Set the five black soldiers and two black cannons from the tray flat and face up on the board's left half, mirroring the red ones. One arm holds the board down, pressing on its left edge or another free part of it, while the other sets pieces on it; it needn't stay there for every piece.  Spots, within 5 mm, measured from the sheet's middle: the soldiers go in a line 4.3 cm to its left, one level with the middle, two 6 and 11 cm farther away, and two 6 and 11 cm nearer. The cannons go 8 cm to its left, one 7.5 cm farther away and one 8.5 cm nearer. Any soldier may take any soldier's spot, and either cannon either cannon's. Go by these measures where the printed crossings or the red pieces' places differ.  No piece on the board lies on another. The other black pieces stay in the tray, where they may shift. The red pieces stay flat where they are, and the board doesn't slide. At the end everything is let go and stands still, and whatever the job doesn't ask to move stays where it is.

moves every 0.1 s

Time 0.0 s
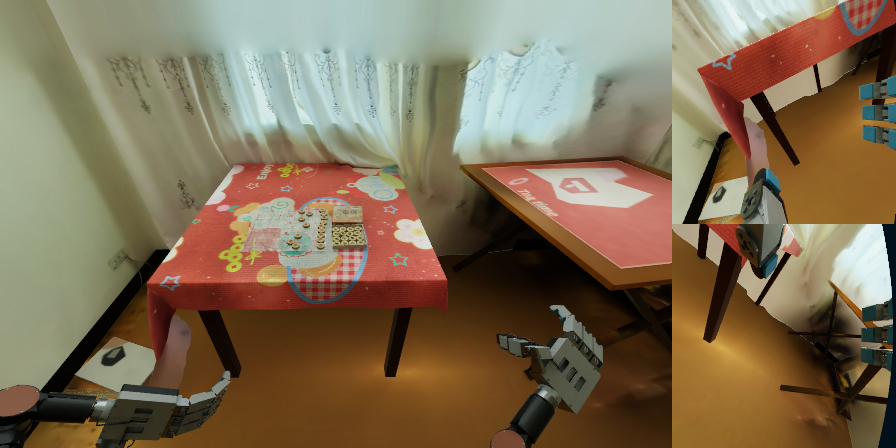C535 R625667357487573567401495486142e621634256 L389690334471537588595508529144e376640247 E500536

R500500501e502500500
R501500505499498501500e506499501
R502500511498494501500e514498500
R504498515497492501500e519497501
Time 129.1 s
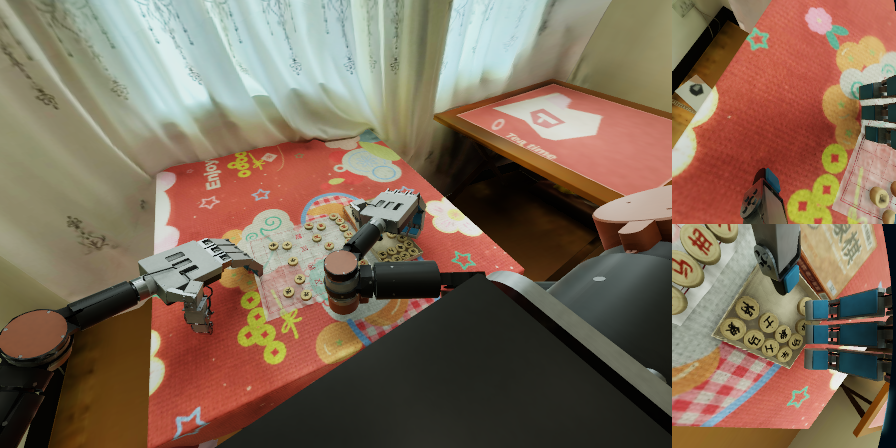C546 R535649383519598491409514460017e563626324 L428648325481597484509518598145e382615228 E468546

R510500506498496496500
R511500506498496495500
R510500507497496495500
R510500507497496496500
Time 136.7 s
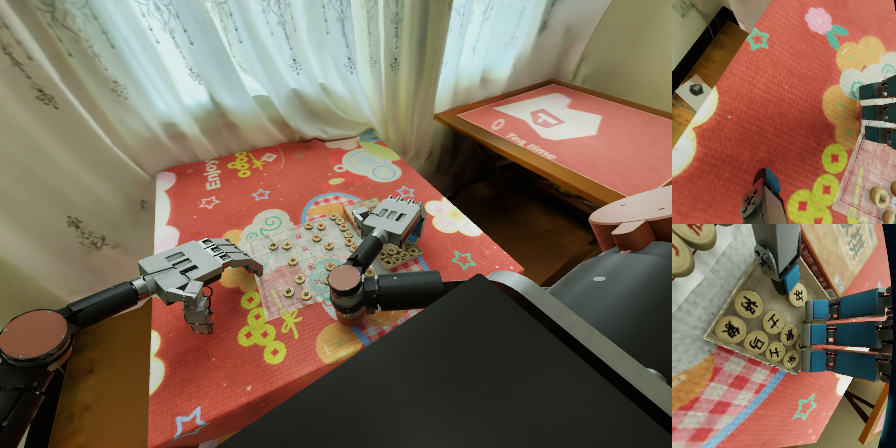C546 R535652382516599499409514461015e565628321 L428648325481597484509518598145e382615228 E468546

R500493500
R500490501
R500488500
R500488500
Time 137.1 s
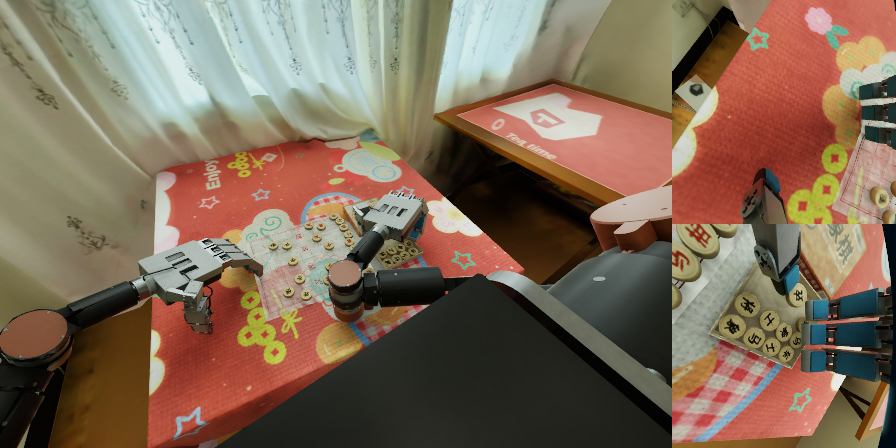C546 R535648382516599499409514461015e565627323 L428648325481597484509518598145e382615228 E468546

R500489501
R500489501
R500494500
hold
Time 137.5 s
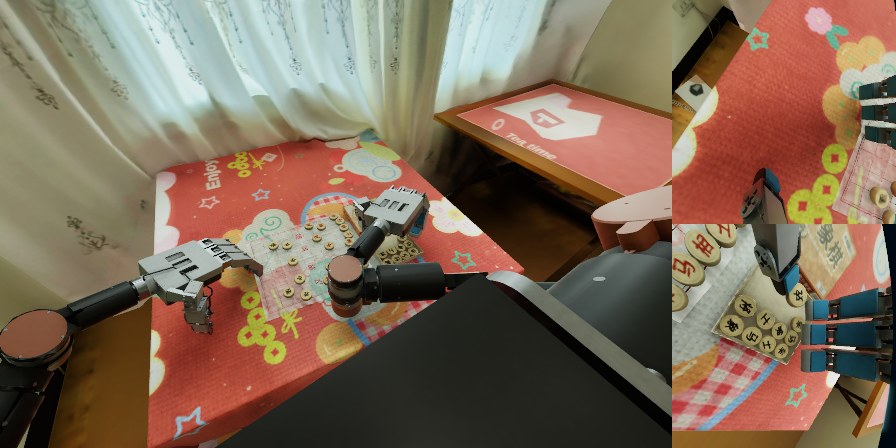C546 R535645382516599499409514461015e564626324 L428648325481597484509518598145e382615228 E468546

hold
hold
R492498503500497500500e498498502
R472494510502490501500e494493507
R448490516503482502500e489488512
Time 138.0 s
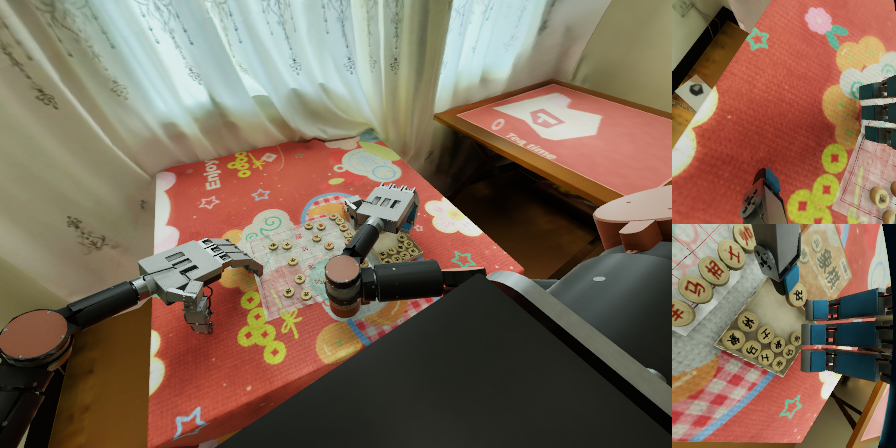C546 R526643385514599503414514451015e562624326 L429648325481597484509518598145e382615228 E468546

R428488518504475501500e485482516
R415488514504471501500e483477518
R411492507503469500500e482474519
R414497501501470499500e482471518
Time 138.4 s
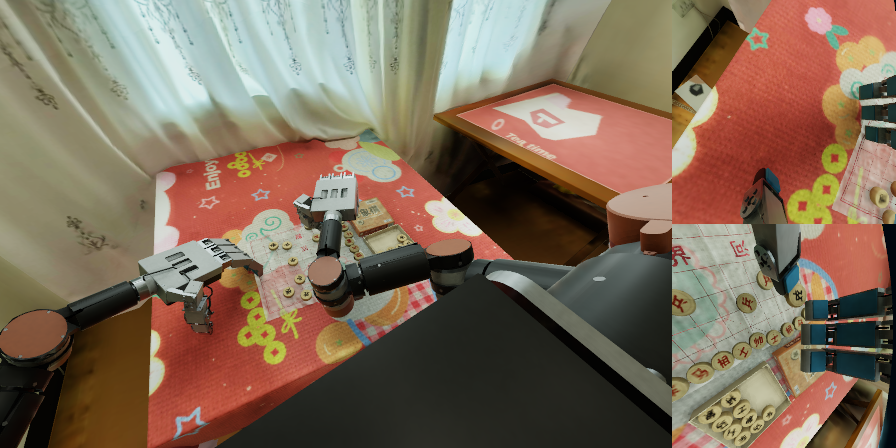C546 R487640389509599512445515418015e555614334 L428648325481597484509518598145e382615228 E468546

R425503497499473498500e482470516
R439508496498477497500e484471514
R454510499498482496500e486473511
R468511500497487497500e489477508
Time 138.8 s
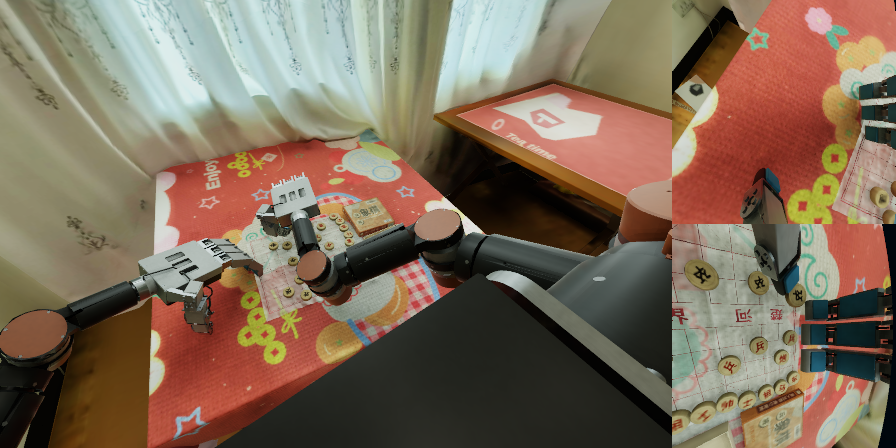C546 R462645388509599510475512404015e549602340 L428648325481597484509518598145e382615228 E468546

R480508502497492498500e492483506
R490504503499496498500e495490503
R497501501e498496501
hold
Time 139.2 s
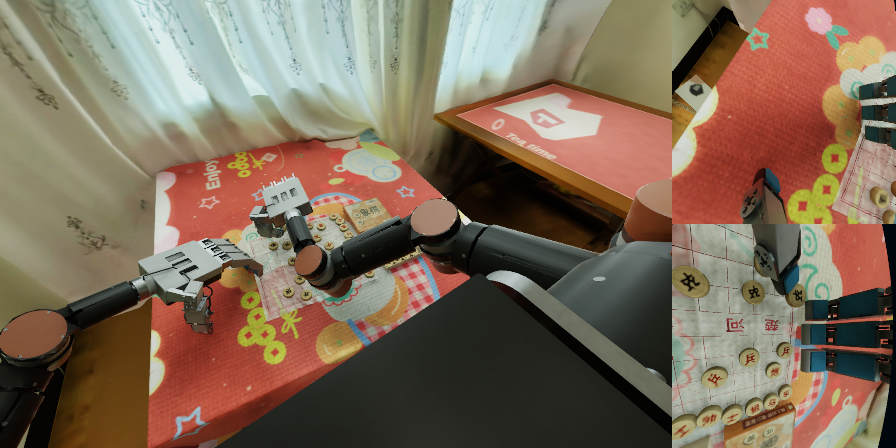C546 R458647388511599509481511402015e546598341 L428648325481597484509518598145e382615228 E468546

hold
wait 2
R500505500
R500510500
R500507500
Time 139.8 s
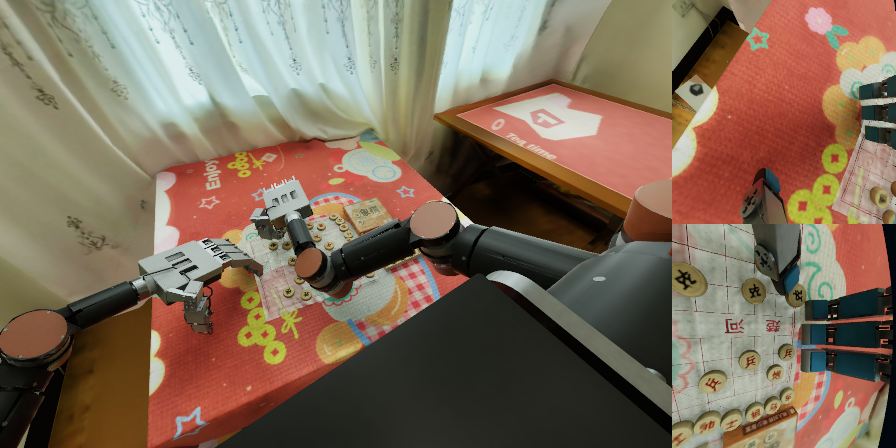C546 R458649388511599509480511403015e546599340 L428648325481597484509518598145e382615228 E468546

R500506500e503513493
R500508500e504516490
R500510499
R500507500
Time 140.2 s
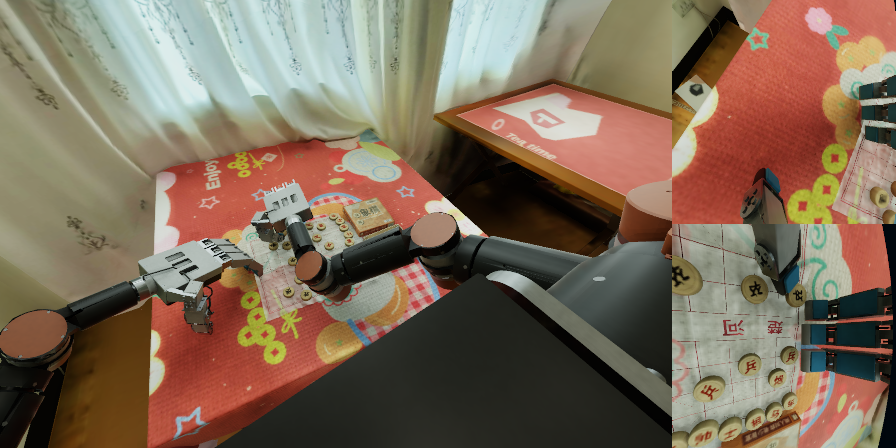C546 R458652388511599509480511403015e547603337 L428648325481597484509518598145e382615228 E468546

R500505500
R500503500
Re503507496
R500500500500500500514e503507497
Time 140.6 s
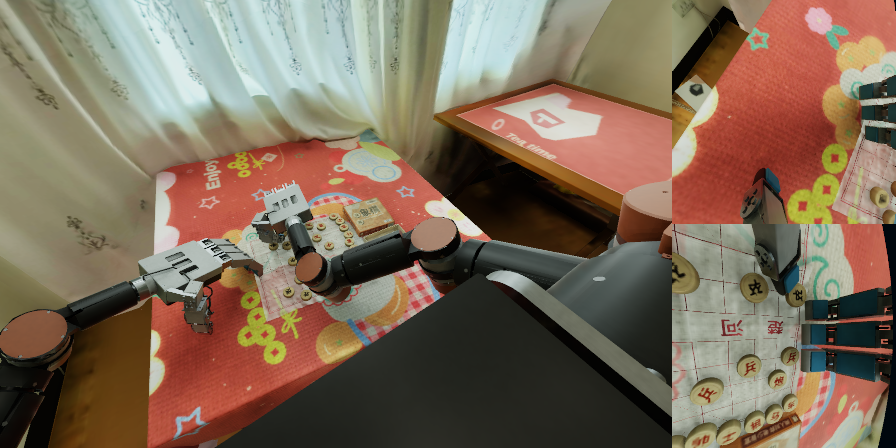C546 R458653389511599509481511403017e547605336 L428648325481597484509518598145e382615228 E468546

R500501499499500501514
R500501499500500500505
hold
hold
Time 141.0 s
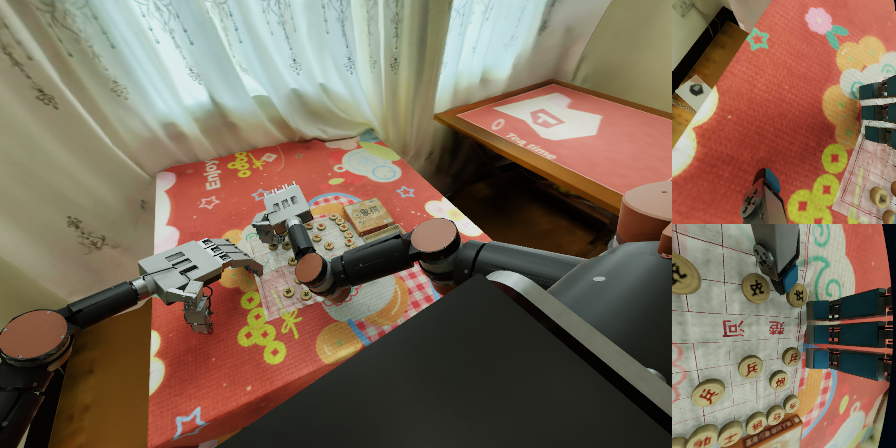C546 R458653388511599509480511403024e547605335 L428648325481597484509518598145e382615228 E468546

hold
R500498500
R500495500
R500491500
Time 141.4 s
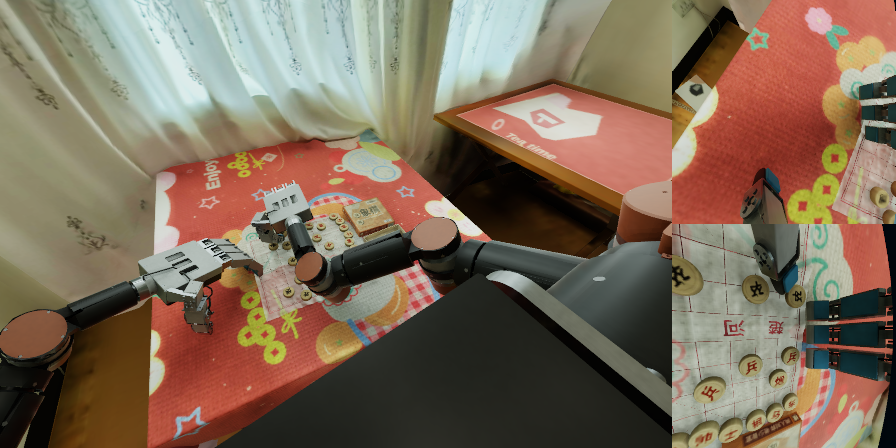C546 R458651388511599509481511402024e547605336 L428648325481597484509518598145e382615228 E468546

R500488500
R500487500500500501507
R500488500500500501507
R500494501e502504499
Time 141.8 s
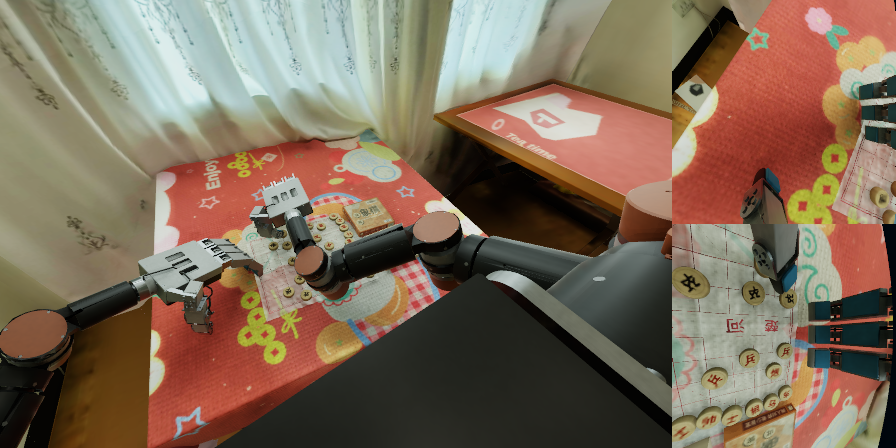C546 R458646388510599509481511402030e548603338 L428648325481597484509518598145e382615228 E468546

Re501505496
hold
hold
hold
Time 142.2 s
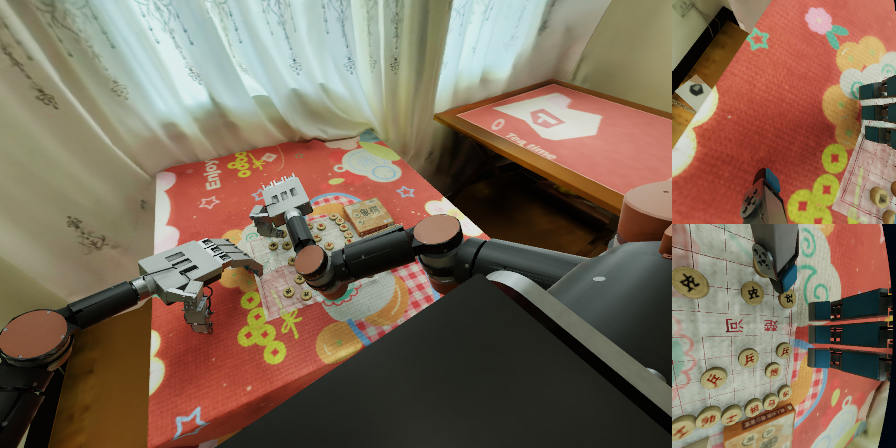C546 R458646388510599509481511402030e548604337 L428648325481597484509518598145e382615228 E468546

hold
hold
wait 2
R500494497500500499513 L500498500
R501489495499500499513 L500495500
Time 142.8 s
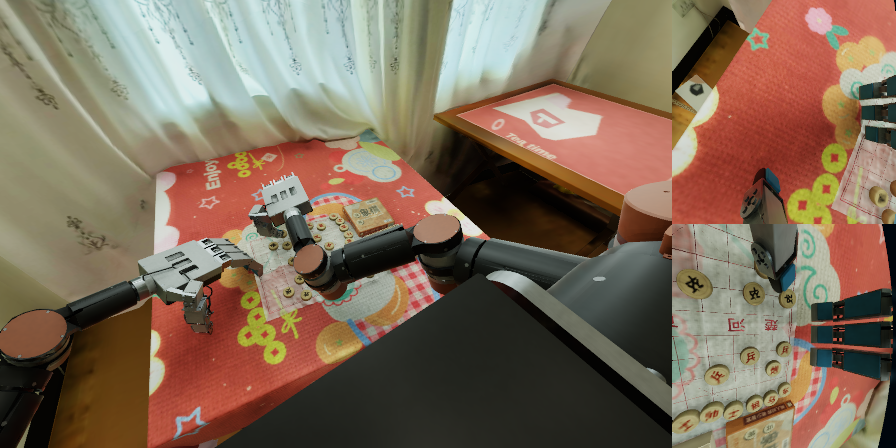C546 R458645387511599509481511402039e548604338 L429648325481597484509518598145e382614228 E468546

R500488495499500501505 L500494500
R500493497 L500497501
R501495494 L498495499
R501493490e501507495 L497491496
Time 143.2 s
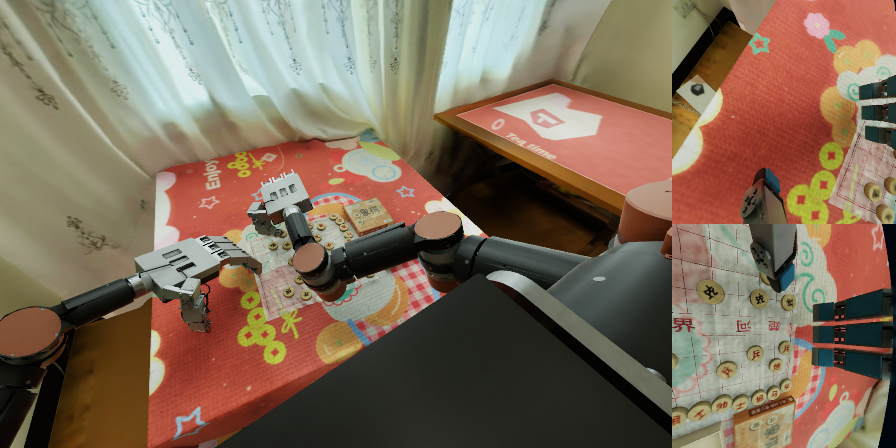C546 R458641385511599508481510402041e549603338 L428645325482597484509518598145e381614228 E468546

R501493489e501508494 L496491495
R501498492 L497494497
R501496493 L497494498
R501494490 L496492496
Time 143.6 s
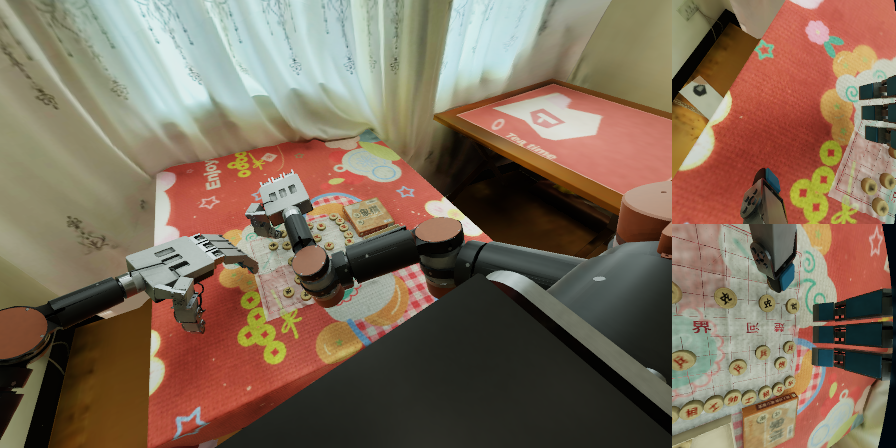C546 R459639381511599508480510402041e549605337 L427642323482597484509518598145e378613227 E468546

R501494488 L495491496
R501496492 L497494498
R500496493 L497494497
R501494490 L497492496
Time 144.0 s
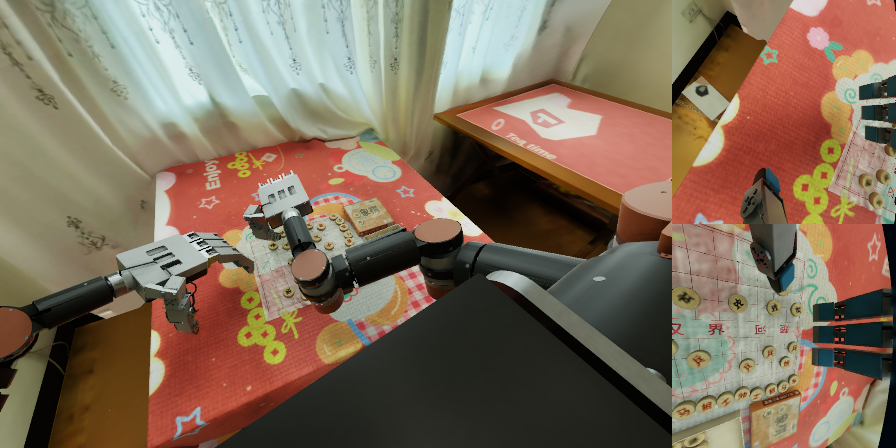C546 R459636377510599508480510402041e548605336 L425639321482597484509518598145e376612227 E468546

R501493488e499506494 L496491496
R501496492e500506494 L497494497
R501497492 L497495498
R501494490 L496492496
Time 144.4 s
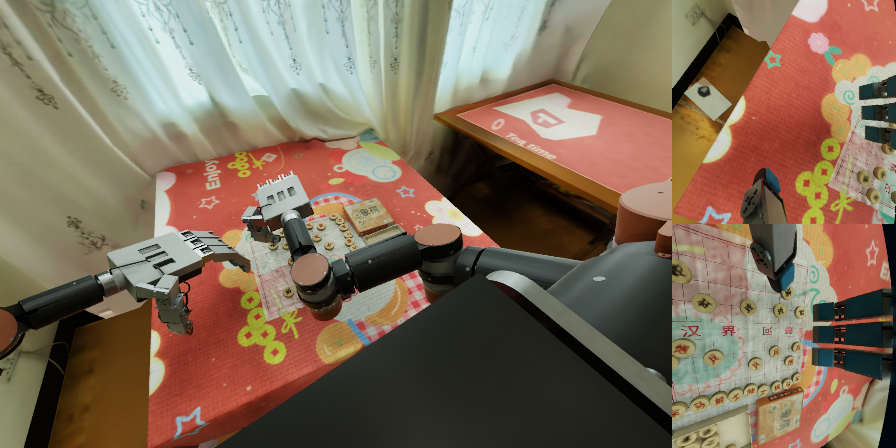C546 R460634373511599508480510402041e548607335 L424636320481597484509518598145e374611227 E468546

R501493489 L496490496
R501496493 L497494498
R500499497 L499498499
hold
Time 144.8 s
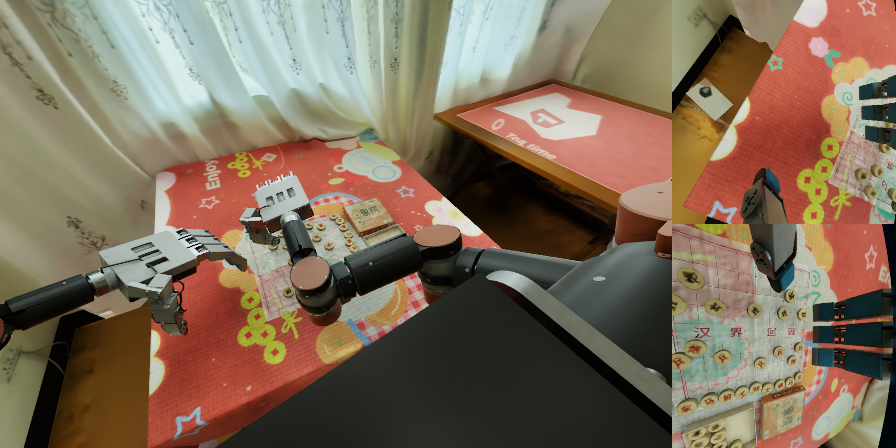C546 R460632370510599508480510402041e548607334 L423633319481597484509518598145e372611226 E468546

hold
hold
hold
hold
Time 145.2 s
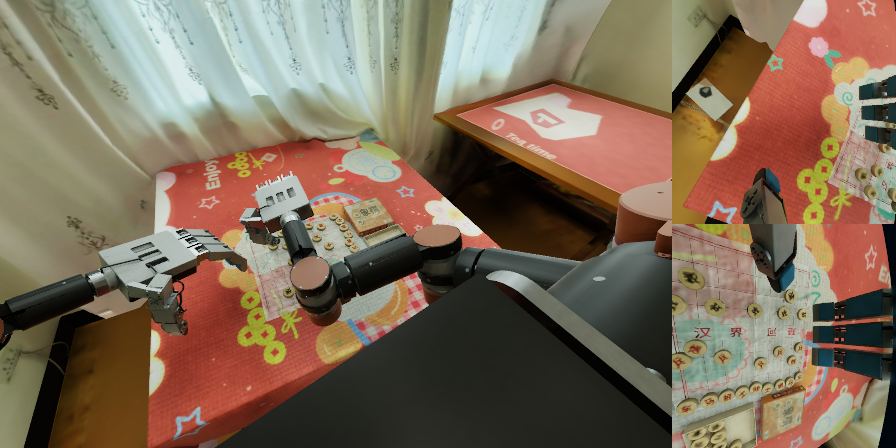C546 R460632370510599508480510402041e548607334 L423633319481597484509518598145e372611226 E468546

hold
hold
hold
hold
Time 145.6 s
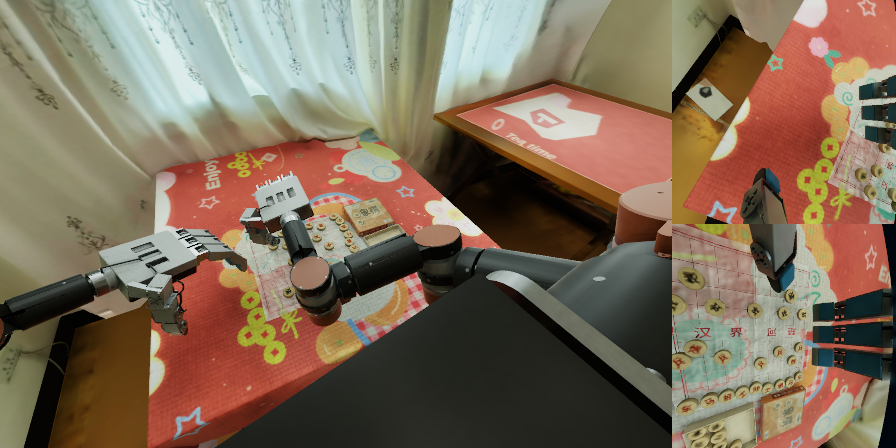C546 R460632370510599508480510402041e548607334 L423633319481597484509518598145e372611226 E468546

hold
hold
hold
hold
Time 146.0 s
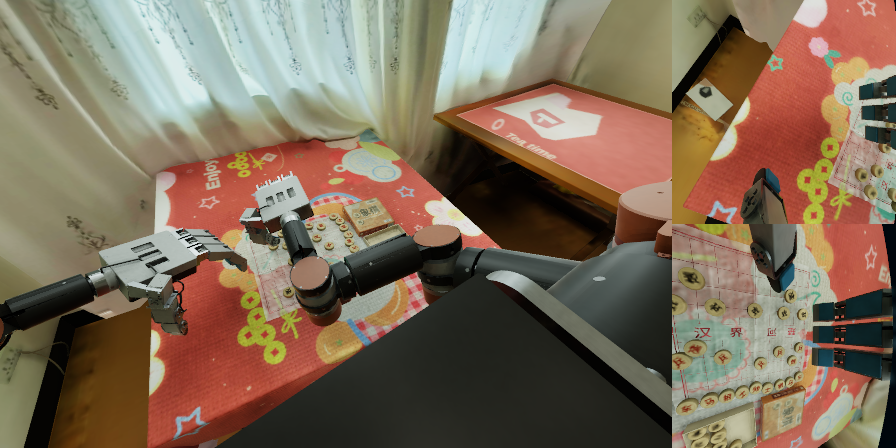C546 R460632370510599508480510402042e548607334 L423633319481597484509518598145e372611226 E468546

done
